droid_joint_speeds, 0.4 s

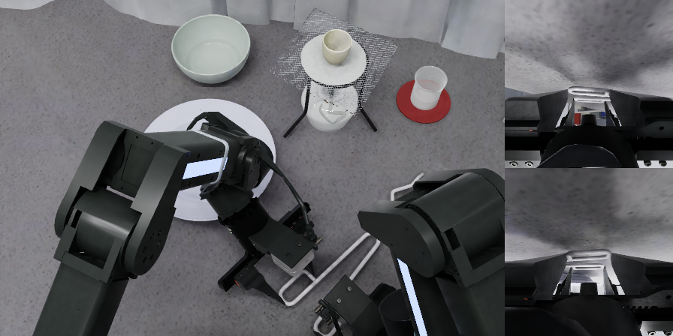R joints 29 144 16 85 -13 -14, 239 -80 20, 50 54 -68, -73 68 0, 60. L joints -24 150 100 -56 42 115, 293 -24 24, -52 -51 -68, 71 -70 -2, 59. Camera 3 -3 877, 49 4 -87, 0 -100 -4

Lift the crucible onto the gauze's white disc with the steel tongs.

[0.01, 0.18, 0.07, 0.09, 0.01, 0.01, 0.79, 0.00, 0.08, 0.02, 0.06, 0.00, 0.00, 0.80]
